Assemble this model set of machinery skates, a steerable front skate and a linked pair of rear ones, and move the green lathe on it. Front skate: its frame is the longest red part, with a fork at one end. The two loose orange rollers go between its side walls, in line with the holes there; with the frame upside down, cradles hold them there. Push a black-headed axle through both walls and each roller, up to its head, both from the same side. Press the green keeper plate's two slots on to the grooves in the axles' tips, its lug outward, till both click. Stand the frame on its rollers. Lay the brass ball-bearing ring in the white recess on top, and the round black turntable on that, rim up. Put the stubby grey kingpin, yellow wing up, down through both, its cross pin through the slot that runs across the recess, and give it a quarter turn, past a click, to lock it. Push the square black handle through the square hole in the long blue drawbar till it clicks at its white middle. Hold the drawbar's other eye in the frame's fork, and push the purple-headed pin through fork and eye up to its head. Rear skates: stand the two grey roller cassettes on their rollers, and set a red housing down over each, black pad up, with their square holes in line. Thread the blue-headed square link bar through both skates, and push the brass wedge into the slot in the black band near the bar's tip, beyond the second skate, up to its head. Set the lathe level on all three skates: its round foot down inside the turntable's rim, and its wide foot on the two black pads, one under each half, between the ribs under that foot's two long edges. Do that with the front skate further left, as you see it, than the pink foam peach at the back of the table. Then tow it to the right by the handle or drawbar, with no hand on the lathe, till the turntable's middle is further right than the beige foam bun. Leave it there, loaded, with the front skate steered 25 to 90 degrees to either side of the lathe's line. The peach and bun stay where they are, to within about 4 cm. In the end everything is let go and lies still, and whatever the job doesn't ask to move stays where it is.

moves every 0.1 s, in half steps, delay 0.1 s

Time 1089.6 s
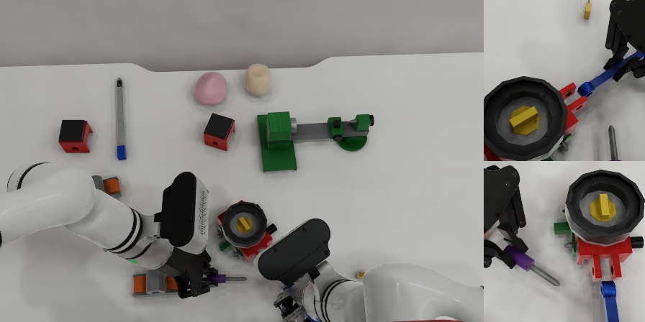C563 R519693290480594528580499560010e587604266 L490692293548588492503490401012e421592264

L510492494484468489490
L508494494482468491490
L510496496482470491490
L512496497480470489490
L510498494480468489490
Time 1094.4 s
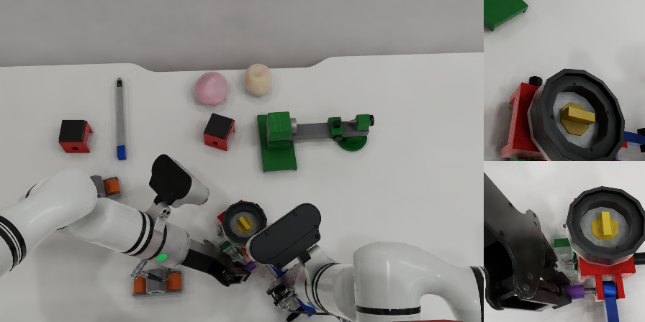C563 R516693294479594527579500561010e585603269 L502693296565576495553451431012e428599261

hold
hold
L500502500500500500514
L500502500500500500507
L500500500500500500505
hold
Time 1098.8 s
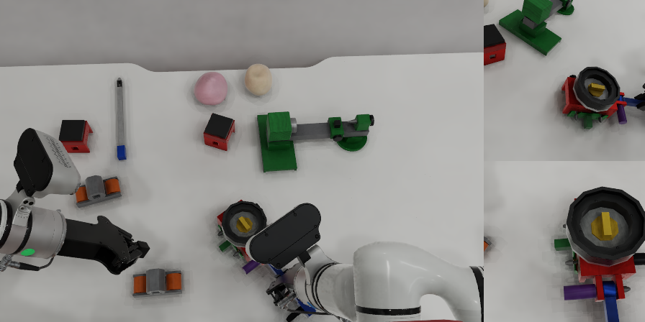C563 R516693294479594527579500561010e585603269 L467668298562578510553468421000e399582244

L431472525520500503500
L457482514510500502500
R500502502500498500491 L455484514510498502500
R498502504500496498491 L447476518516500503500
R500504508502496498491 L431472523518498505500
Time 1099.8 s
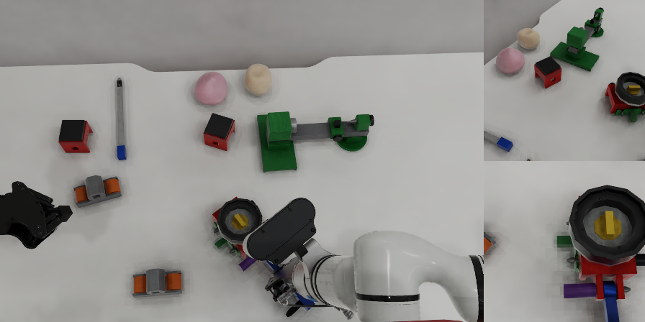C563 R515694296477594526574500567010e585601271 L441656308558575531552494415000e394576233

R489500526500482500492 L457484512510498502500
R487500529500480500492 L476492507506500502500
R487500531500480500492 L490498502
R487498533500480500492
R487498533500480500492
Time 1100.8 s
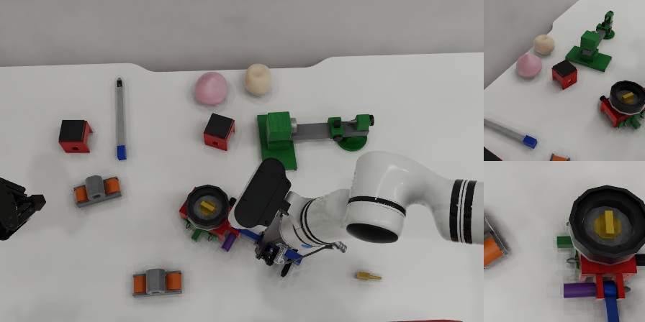C563 R508694310467593516543500590010e579592281 L434653310557574535553500415000e393574231

R482504535504482508491
R482504535504484508491
R487502531502488506491
R491502526500492504491
R495502516
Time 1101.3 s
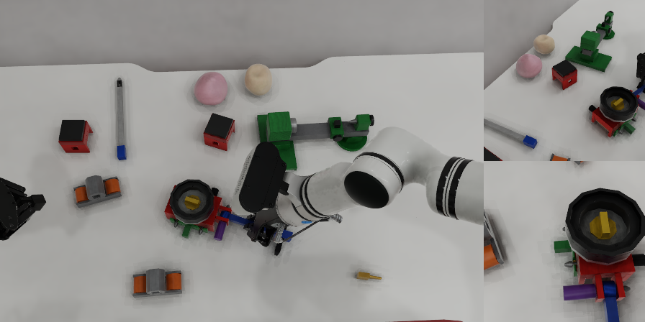C563 R503695317459590512527500596010e575592281 L434653310557574535553500415000e393574231

R495502512500496502491
R495502514502492502491
R495502516500494502491
R495502514500496502491
R495500512500496502491
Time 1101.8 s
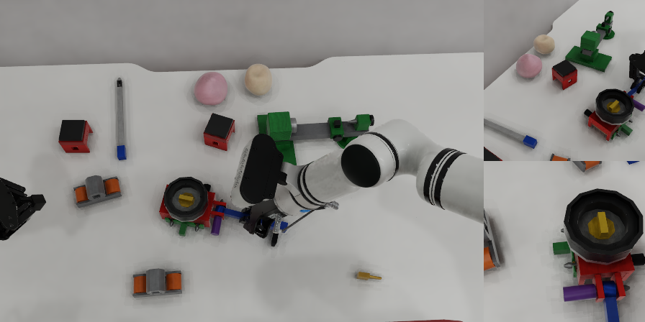C563 R501695320456589510521500598010e571593280 L434653310557574535553500415000e393574231

R495502512500496502491
R498500508
R502500504
R504500504
R504500504
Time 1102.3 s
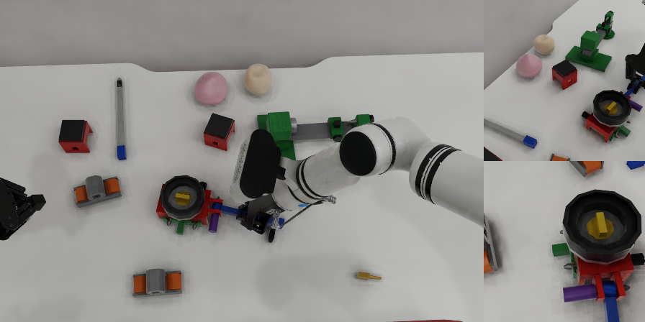C563 R500695321455589508519500598010e569594280 L434653310557574535553500415000e393574231

R504500504
R504500504
R502500504
hold
hold
hold
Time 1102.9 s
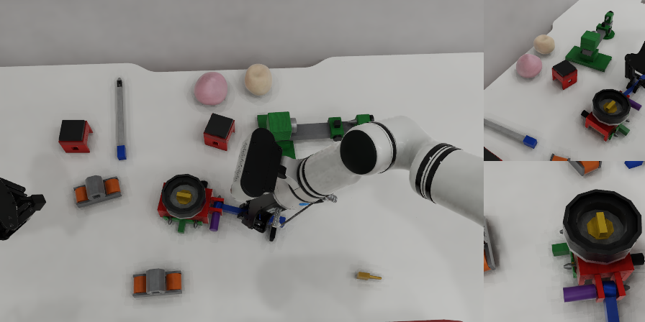C563 R500695321455589509519500598010e568594280 L434653310557574535553500415000e393574231

R500500500500500500514
R500500500500500500508
R500500498500500500505
hold
hold
hold
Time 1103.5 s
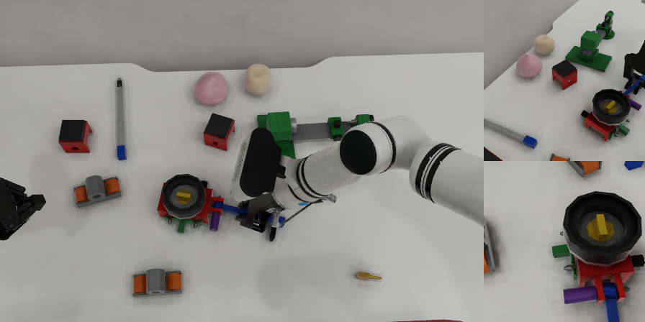C563 R500695321455589509519500598017e569594280 L434653310557574535553500415000e393574231

hold
R506492498
R510482498
R518470499
R522466495
R534462492
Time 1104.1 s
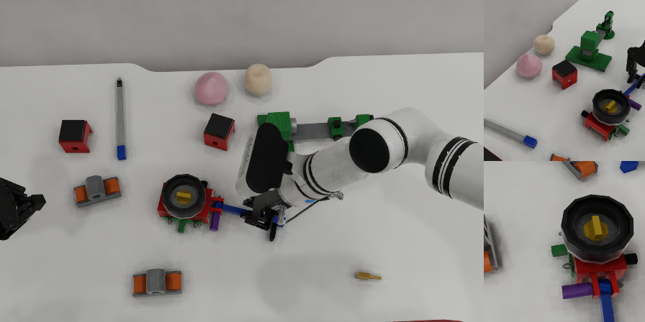C563 R503691321455589509520500598017e575591281 L434653310557574535553500415000e393574231

R542458490
R548460490
R548462490
R530480491
R510494496
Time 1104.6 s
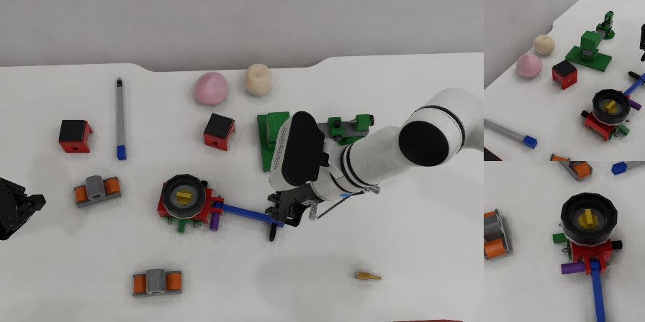C563 R513681320455589509519500598017e589585282 L434653310557574535553500415000e393574231

R498500496
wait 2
R516492497500502502500 L509512488500506504540
R532486497502502504500 L519522479498512508540
R554478504504506506500 L529532467496520510538
R562470505504508508500 L534536463497524512518
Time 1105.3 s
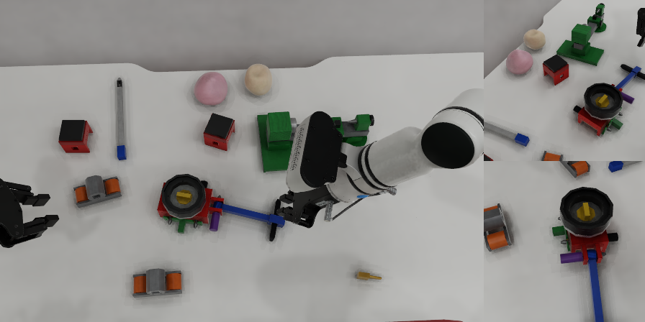C563 R519678319453588511520499598017e596583279 L437657307556577530546501411040e393574232

R564470505502508506500 L534536463497522512506
R562470503502508508500 L534534463496522510500
R564468503504508508500 L534534465496524510500
R570470503502510508500 L534536465498524510500
R544478504502508506500 L523524477498516506500
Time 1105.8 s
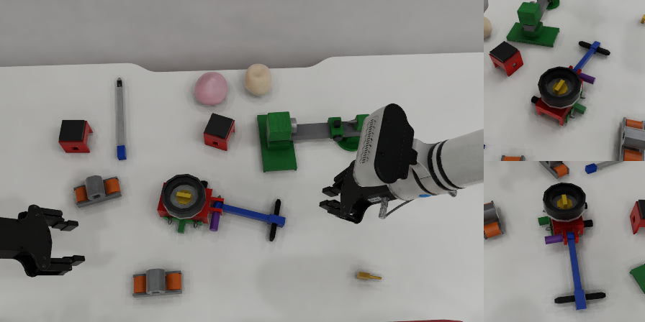C563 R534672319449585515526498597017e610580272 L444665298553583518529502404046e394575235

R546480502502508506500 L523524479498516504500
R554472500502506508500 L527530473496520506500
R572470505502510508500 L534538463494524508500
R546478504500508504500 L523524479498516506500
R548480502500506504500 L516518491500508502500
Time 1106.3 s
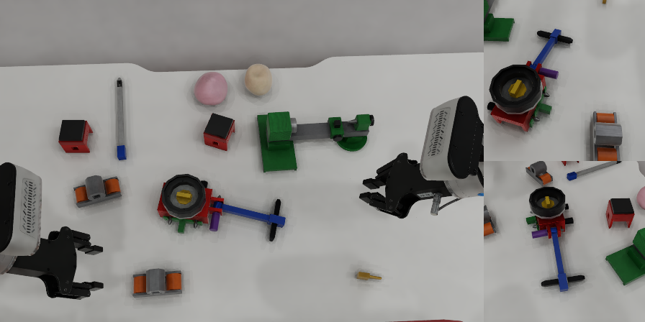C563 R547666320445581519531498595017e619578262 L450672292550586507513500401046e396578240

R554470500502506508500 L512520497500504500500
R574470503502510508500 L514524497498504500500
R548480502502506506500 L510516498
R542482504500506506500 L506506498
R540480502500506506500
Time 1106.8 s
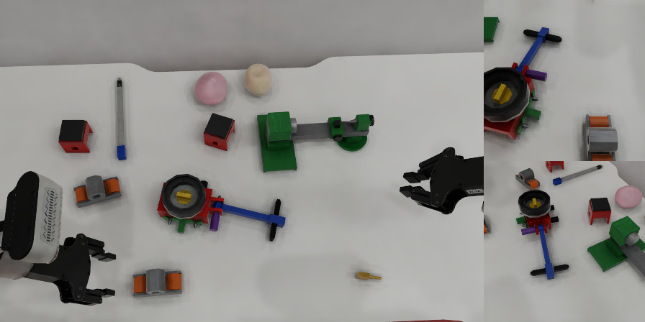C563 R560659319441577523535499594017e625576253 L453676291550586504509500400046e398581242

R546482504502508504500
R536484502502506504500
R530486501
R520490503
R516492503500502502500
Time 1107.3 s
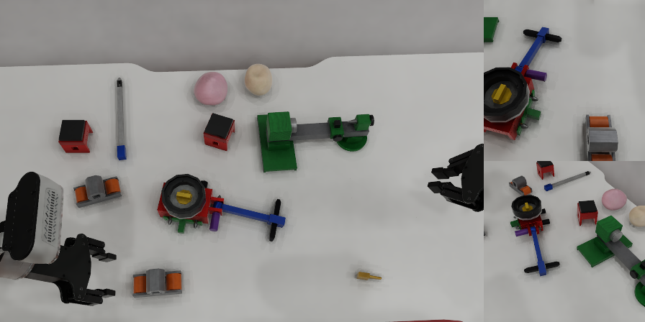C563 R568656320440576525538499592017e627575249 L453676291550586504509500400046e398581242

R514492503
R516492503500502504500
R514492503
R516494501500504502500
R510492500
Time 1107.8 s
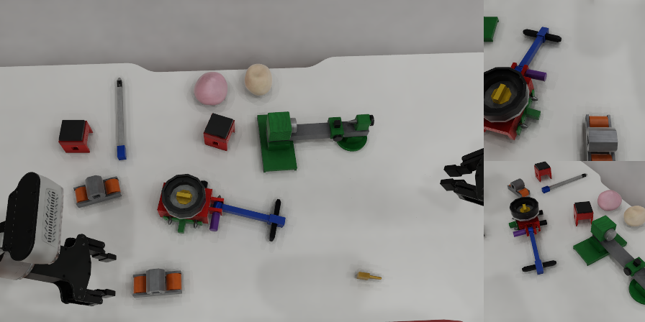C563 R571655320439575526539500592017e627575249 L453677291550586504509500400046e398581242

R508494502
R502496502
hold
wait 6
L514512503
L528524503
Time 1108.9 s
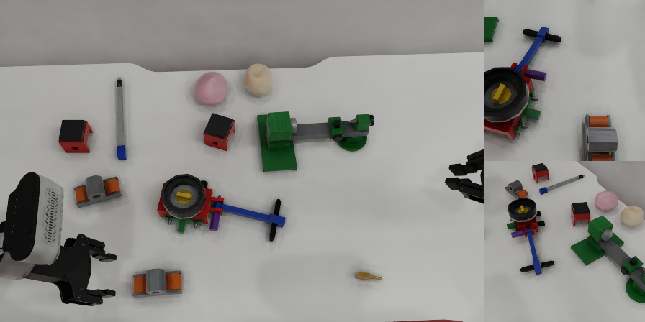C563 R573654320439575527540500592017e627574248 L453677291550586504509500400046e398581242

L544534504
L548536506
L536526506
L526524505
L520526505
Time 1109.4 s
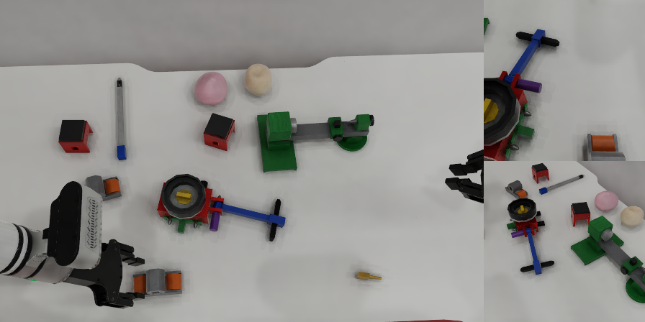C563 R573654320439575527540500592017e627574248 L462684291550586504509500400046e403587245

L520524503
L512516503
L508514502
L508512502
L508512502
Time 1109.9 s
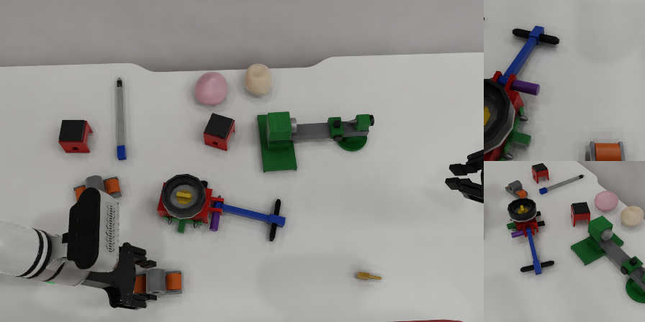C563 R573654320439575527540500592017e627574248 L466690292550586504509499400046e406590246

L506510504
L504510502
L506512502
L506510502
L504506502500500502491
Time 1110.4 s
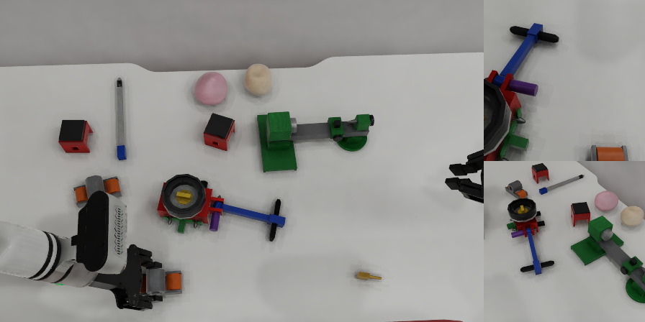C563 R573654320439575527540500592017e627574248 L468692292550586504509499400046e407592247

L500502504502500502491
L500500502502502500460
L500500502500500500461
L498500500500500500467
L498500500500500500466
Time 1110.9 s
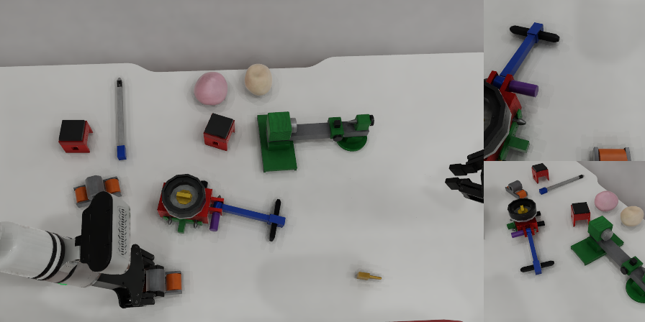C563 R573654320439575527540500592017e627574248 L468693292550587505509500400034e408592247

L498500500500500500466
hold
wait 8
L500484500
L500470500
L498468506500490502490
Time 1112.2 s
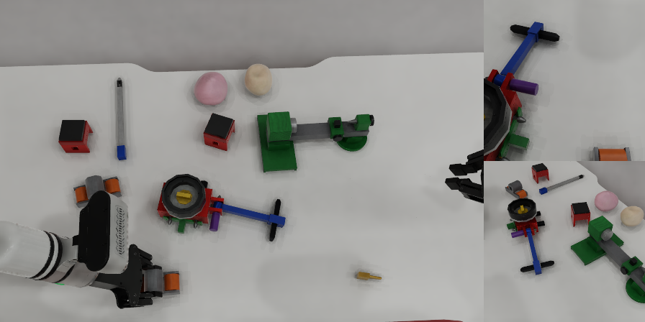C563 R573654320439575527540500592017e627574248 L467691292549587504510500400034e407591247

L492474508500480504490
L490482508500474506490
L490488508500468506490
L490488510502468504490
L490490508502468504490
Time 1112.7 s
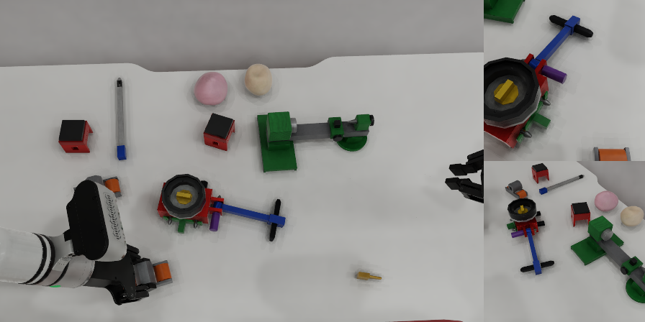C563 R573654320439575527540500592017e627574248 L464687294543589514533498406034e402587244

L490492508502466502490
L492492508504468502490
L490492510504468500490
L491490512504468498490
L492492510504466498490
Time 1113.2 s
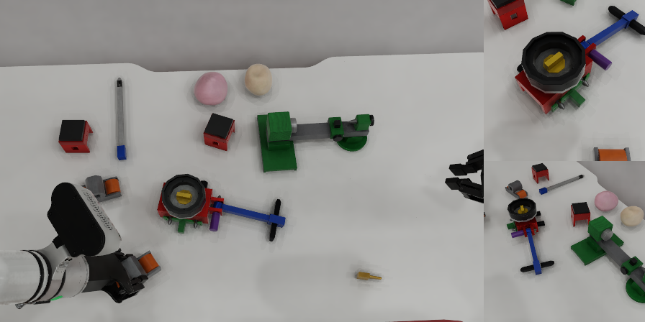C563 R573654320439575527540500592017e627574248 L459685296533590528564500423034e401589235

L492494510506466498490
L494494510506466496490
L492496510506464494490
L494498510506464492490
L496502508506466492490
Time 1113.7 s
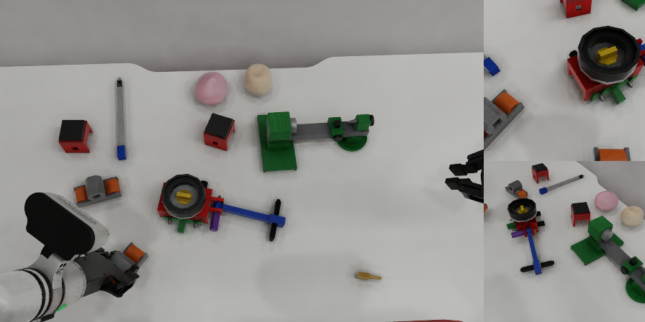C563 R573654320439575527540500592017e627574248 L455685298525588540584501445034e404596224

L502500506506480494490
L506504504504494498490
L506506506
L506510506
L506510504
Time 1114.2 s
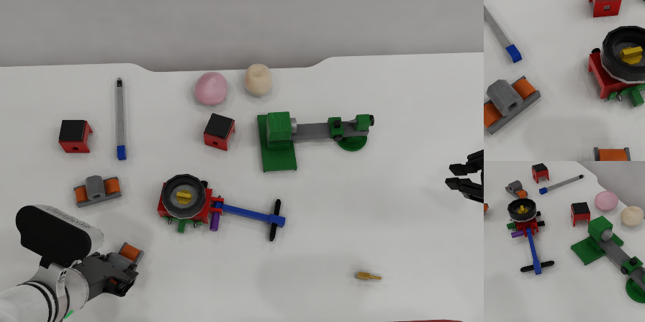C563 R573654320439575527540500592017e627574248 L454687298521587545590501456034e409601217

L508506504
L506500506
L508496504
L508494504
L508494504
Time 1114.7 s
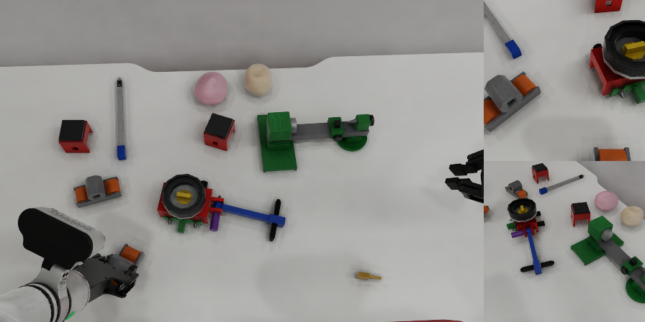C563 R573654320439575527540500592017e627574248 L454689298521587545590501456034e410601217

L506496504
L506496504
L504498502
L504498502
hold
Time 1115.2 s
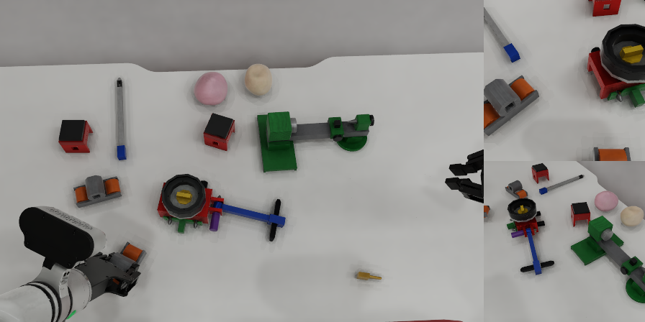C563 R573654320439575527540500592017e627574248 L455688298522587545590501456034e410601217

hold
L500508500
L500514500
L498514500
L498512502
L500512502
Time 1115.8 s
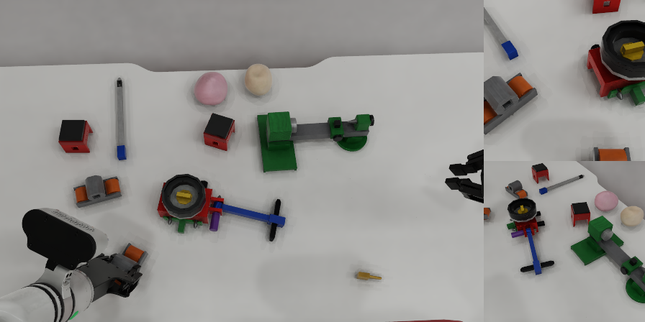C563 R573654320439575527540500592017e627574248 L455691299522586545590501456034e411602217

L500512500
L500512500
L498508500
hold
hold
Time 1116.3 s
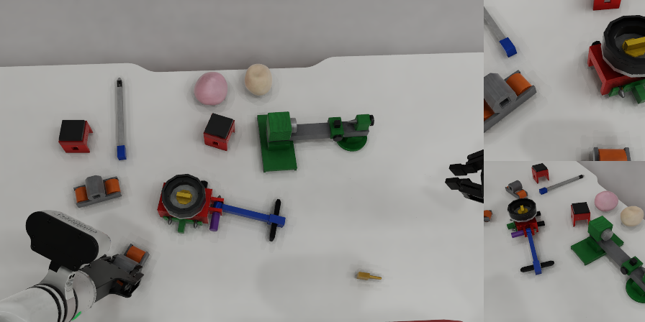C563 R573654320439575527540500592017e627574248 L455693299522586546590501456034e412603218

hold
hold
L498502500500500498514
L498502498500500500506
L498502498500498500505
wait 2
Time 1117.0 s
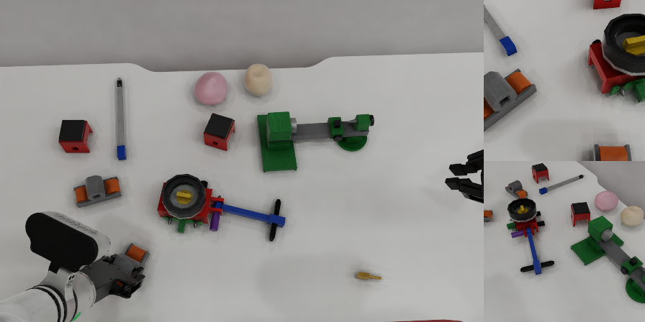C563 R573654320439575527540500592017e627574248 L455693299522586546590500456040e412603217

hold
hold
L496490496
L494482490
L491472482
L489466477
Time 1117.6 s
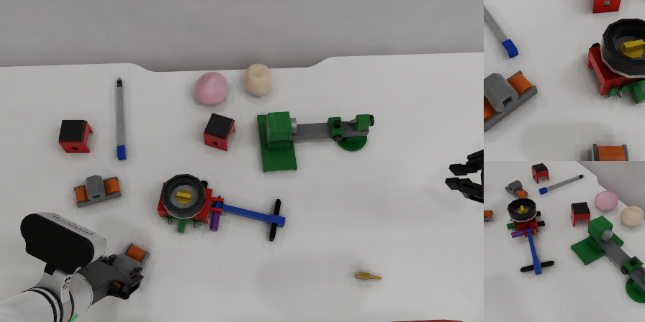C563 R573654320439575527540500592017e627574248 L455690297522586546590500456040e411601215

L483462469
L478460459
L474462453
L476466453
L485480473
